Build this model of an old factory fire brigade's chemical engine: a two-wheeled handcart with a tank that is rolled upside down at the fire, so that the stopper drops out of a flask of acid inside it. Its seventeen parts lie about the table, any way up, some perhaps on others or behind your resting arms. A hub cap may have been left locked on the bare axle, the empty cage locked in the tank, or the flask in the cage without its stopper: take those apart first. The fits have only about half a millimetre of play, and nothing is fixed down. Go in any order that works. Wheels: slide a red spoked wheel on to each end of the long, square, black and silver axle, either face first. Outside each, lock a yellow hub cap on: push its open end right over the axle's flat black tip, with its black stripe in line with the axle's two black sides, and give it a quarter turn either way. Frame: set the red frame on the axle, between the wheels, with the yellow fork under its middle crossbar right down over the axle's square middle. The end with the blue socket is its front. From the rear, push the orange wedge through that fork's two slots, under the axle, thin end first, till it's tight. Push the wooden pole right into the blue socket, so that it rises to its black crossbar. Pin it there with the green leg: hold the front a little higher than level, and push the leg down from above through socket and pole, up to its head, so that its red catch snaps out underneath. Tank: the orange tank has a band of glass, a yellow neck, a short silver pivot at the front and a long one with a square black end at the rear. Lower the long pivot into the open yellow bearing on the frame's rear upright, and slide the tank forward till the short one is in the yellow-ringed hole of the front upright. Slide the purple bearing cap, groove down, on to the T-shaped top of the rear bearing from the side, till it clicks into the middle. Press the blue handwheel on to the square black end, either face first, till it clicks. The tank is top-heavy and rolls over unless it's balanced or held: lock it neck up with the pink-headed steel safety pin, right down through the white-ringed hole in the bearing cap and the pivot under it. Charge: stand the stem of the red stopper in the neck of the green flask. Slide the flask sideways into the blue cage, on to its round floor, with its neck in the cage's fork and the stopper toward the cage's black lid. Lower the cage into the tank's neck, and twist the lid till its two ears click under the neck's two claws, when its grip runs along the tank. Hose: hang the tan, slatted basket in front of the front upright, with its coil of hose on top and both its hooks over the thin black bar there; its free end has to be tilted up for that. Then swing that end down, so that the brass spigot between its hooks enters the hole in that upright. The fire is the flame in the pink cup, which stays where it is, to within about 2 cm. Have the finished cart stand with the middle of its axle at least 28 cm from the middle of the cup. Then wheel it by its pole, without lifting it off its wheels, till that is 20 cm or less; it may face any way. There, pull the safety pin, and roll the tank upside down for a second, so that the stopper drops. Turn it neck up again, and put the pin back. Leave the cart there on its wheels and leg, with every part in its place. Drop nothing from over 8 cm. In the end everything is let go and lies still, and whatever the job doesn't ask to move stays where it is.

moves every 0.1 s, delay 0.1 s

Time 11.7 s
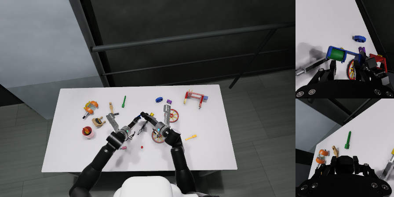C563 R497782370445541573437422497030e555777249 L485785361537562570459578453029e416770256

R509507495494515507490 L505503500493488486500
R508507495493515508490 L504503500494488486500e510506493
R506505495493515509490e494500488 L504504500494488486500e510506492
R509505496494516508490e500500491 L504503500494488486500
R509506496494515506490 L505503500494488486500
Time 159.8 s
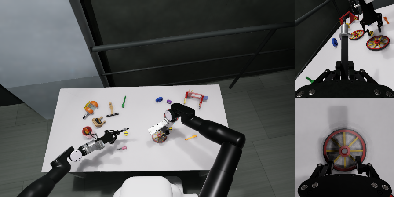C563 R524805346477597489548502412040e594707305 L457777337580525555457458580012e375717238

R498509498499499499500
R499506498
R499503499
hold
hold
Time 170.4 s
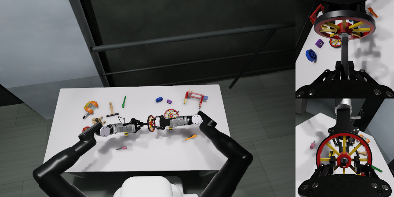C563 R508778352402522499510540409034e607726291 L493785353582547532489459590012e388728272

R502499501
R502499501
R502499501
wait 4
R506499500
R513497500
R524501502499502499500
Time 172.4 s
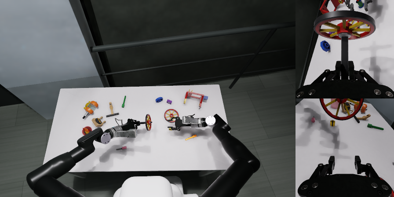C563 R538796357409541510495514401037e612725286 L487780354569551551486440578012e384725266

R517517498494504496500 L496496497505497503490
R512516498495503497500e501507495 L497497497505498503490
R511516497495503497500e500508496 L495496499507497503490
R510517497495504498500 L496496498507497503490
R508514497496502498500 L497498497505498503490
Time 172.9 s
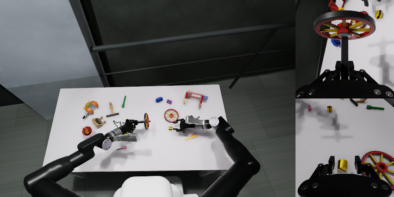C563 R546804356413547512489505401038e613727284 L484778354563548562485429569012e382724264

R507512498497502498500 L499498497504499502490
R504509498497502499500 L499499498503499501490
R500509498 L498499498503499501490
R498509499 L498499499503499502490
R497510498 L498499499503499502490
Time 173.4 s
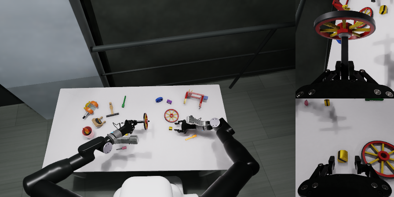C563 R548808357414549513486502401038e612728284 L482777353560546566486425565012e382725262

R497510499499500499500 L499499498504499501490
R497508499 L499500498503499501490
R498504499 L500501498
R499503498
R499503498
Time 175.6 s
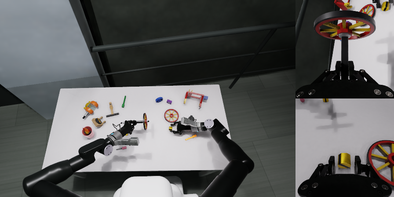C563 R541814357414550513485500401038e609731287 L482776353558544568486422562012e382725262

R496502500499500500472
R499501500499500500472
R500499500500500500481
R500499501500500500486
R500499501500500500486
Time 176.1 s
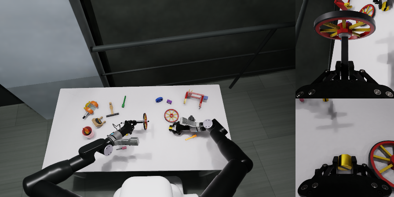C563 R540815357415550512485499401024e608732287 L482776353558544568486422562012e382725262

R500499500500500501486
hold
hold
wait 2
R500493500
R501488499
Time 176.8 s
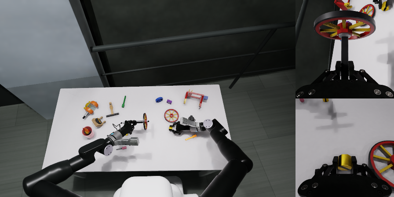C563 R540815356414550512485499401024e609731287 L482776353558544568486422562012e382725262

R499475500
R497465501501500499490
R485456501502497498490
R475453500503495497490
R466449500504494496490
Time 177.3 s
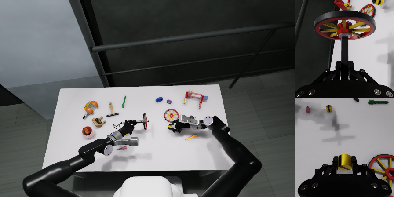C563 R535799355415552510488499401024e614723285 L482776353558544568486422562012e382725262

R465448499504494495490
R464447499505493494490
R464448499506493493490
R463455500507495493490e496489508
R461463499506495494490e492494512
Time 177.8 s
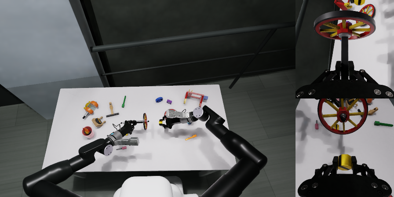C563 R518776354422562506498507400024e614714287 L482776353558544568486422562012e382725262

R472480498503497497490
R484492500
R493499501
R492499500
R492499500
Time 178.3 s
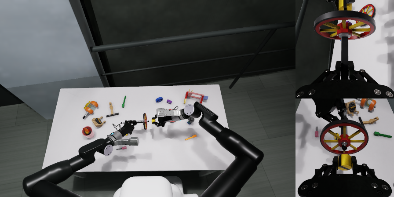C563 R509771354423564506501510400024e611713290 L482776353558544568486422562012e382725262

R494499500
R498498500
hold
hold
hold
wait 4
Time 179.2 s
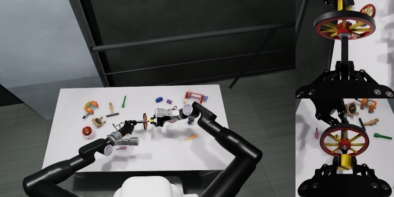C563 R508771353423564506501510401024e611713291 L482776353558544568486422562012e382725262

R498501499501499501490
R497502499501499503490
R497504499
R497504499
R495502500
R494502499
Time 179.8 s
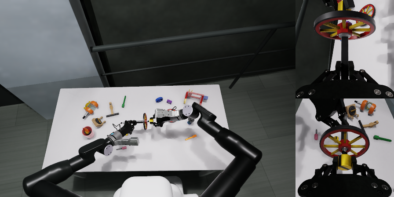C563 R506771353422562506501511401024e611714291 L482776353558544568486422562012e382725262

R493502499
R492503499
R492502499
R493503499
R492502499
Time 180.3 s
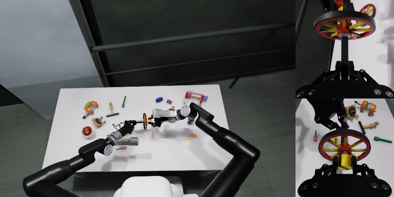C563 R503772353422562506501511401024e609714293 L482776353558544569486422561012e382725262

R493502499
R496502499
R498502499
R499501499
R499501499
R499501499
R499501499
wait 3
R499501499508498500490
R499501499516497500490
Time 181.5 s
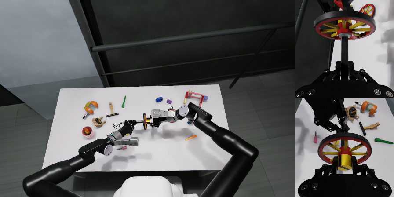C563 R502772354422562508502516401024e609715292 L482777353558544569486422562012e382725262

R500500498518497499490
R501500498518497499490 L502499499
R501500498519497500490 L502499499
R501500497519497500490 L502499499
R501500497519497500490 L502499499
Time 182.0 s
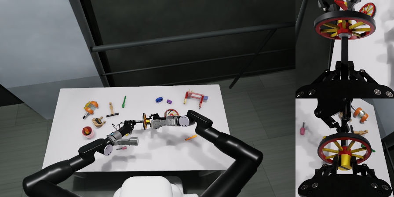C563 R501772353421556524507549413024e613715288 L481777353557544569486422562012e382725262

R501500497519496500490 L502499499
R501501498518497500490 L502500499
R501501498518497499490
R501501498518497499490
R501501498519497500490e504509491
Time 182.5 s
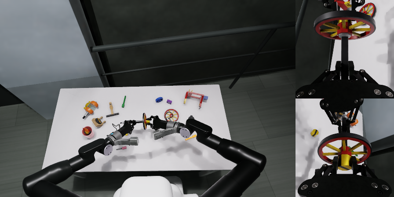C563 R502772353419545537512576436024e616717284 L481776353558544569486422561012e382725262

R501501498519497500490e504510491
R501501498518497500490
R501501498518497500490
R500501498518497500490
R500501499518497500490
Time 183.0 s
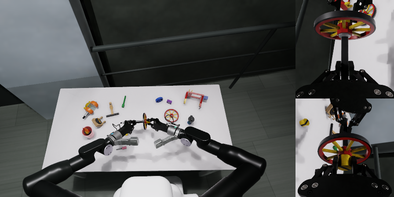C563 R502772353416530546514593467024e617720281 L482776353558544569486422561012e382725262

R500502499518497499490
R500502499519497499490
R500501499519497500490
R499502499518497500490
R499502499518496499490
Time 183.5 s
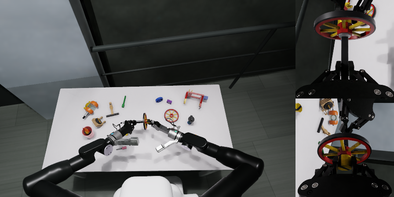C563 R502772353414514549515599498024e616723281 L482776353558544569486422561012e382725262

R499502499511498499490
hold
hold
hold
hold
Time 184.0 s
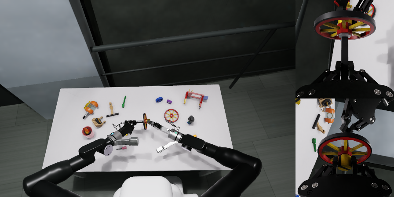C563 R502773353413508549515598511024e615725282 L482776353558544569486422562012e382725262

R499500499500499500514
R499500499500499500509
R500500500500500500506
L496501502
L496501502
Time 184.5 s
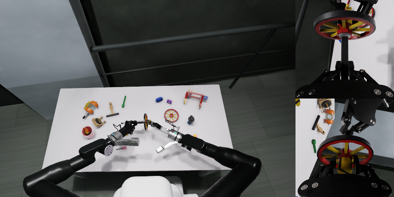C563 R501773352413508548515598511032e615725282 L483776353559544568487422562012e382725262

L496500502
L497500501
hold
hold
hold
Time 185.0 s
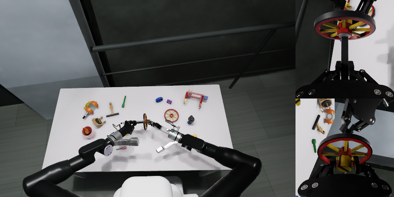C563 R502773353413508548515598511032e616725281 L482776353558544568487422562012e382725262

hold
R505499497
R511499494
R519500492499500499500
R524502490497500497500
R524506497492501493490 L498501500499498497490
R521510505488501490490 L498501500499497494490
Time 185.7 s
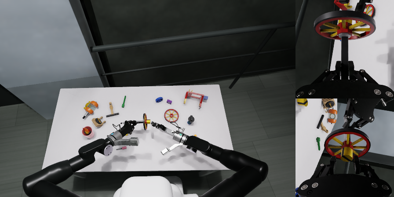C563 R511775350414516548521598504029e620721277 L482776353558543569485423562012e381725261

R519508510488502488493 L497503500497495489490
R518508512488502488500 L495504501496492485490
R517507512487502488500 L494505501496491484490
R519508514487503487500 L495506500496492483490
R519507515488503487500 L494506500496491483490
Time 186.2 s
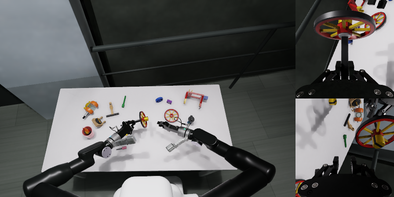C563 R521783354423548543543588478023e621714276 L480777354559531575458433561012e381728258

R518507514488504488500 L493507500495491484490
R516508514488504488500 L495506499495492483490
R516509513488504487500 L495505500496491483490
R516509514488504487500 L496506500496491484490
R516508514488504487500 L497506500496492483490
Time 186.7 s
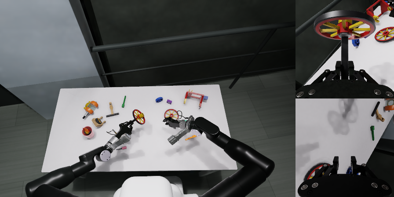C563 R531790359442574533560567455023e618712282 L476779354553520582431454555012e382732257

R516508514489505487500 L496505500496492483490
R515509513489505487500e485502520 L495506500495491483490
R516511512489505486500e482504522 L495505500496491483490
R515511513489506486500 L496505500496492483490
R514510513489506486500 L496506500496492483490e506516495
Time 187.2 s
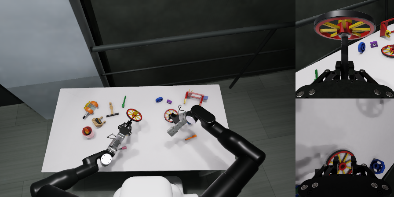C563 R541796365467592519568538437023e610712292 L473781355544510589413481545012e385738256

R515510513490506486500 L495505501496491483490e507517495
R515511513490506486500 L495506500495491483490
R516512512490506485500 L495505500496491483490
R513515511492505487500 L495505500496491483490
R510519509494504489500 L496506500496492483490
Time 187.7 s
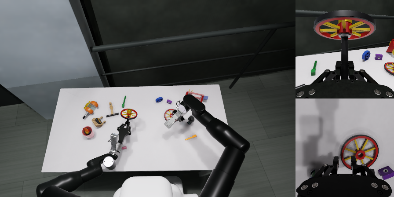C563 R550803370494600505567508426023e597712303 L469782356531504595405512530012e388745255

R505519505496503494500 L496505501496492483490
R501519502498501497500e485502508 L495505501496491483490
R500512500e492497505 L495504500496491483490
R500503500 L495505500496491483490
R499498502 L495504501496491483490
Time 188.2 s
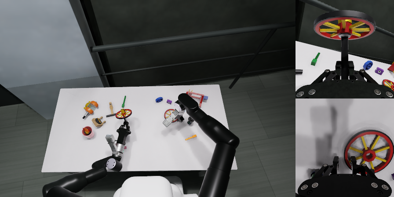C563 R552810372500600501565501424023e589714307 L466784356516502599410542514012e392751255

R498499501 L495505501496492483490
R498499501 L495504500496492483490e510514494
R498499501 L495504500497491483490e511515493
Re497492502 L496504500497491483490
Re497491502 L496505500496491483490
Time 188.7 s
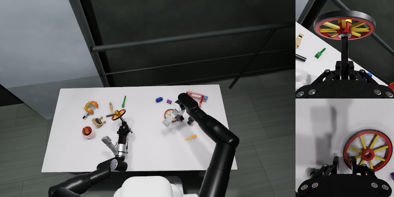C563 R551810371499600501565501424023e589713307 L463787357501506600426567497012e396757253

R502498501 L495504501496491483490
L495504501496491483490
L496503500497492483490e513517485
L496503500497492483490e515519481
L494506499496491482490
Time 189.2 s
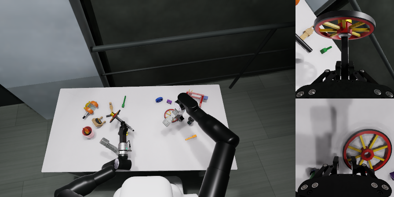C563 R552809372500600501565501424023e588711308 L460789357489514598451585483012e402763250

Re497492502 L494504500496490482490
Re497492502 L495503500497491483490e518517483
L495503500497491483490e522519478
L493507498495490482490
L494505499496491483490
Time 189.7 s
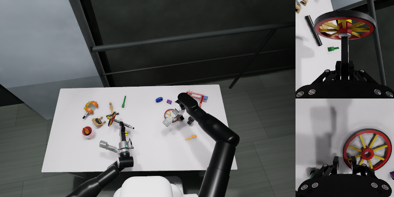C563 R552809372500600502565501424023e588709308 L457792357478526594484594471012e411770243

L494502501497491483490e525515482
L494503501497491483490e530517478
L494505499497492487490
L496503499498494491490
Re497494502 L498501499499497495490e513505491
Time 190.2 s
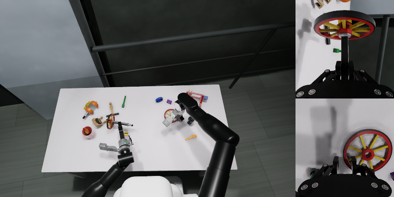C563 R552809372500600501565501424023e588709308 L455794358474535590511594466012e420775237

Re497495502 Le510504491
L499502498
hold
hold
hold
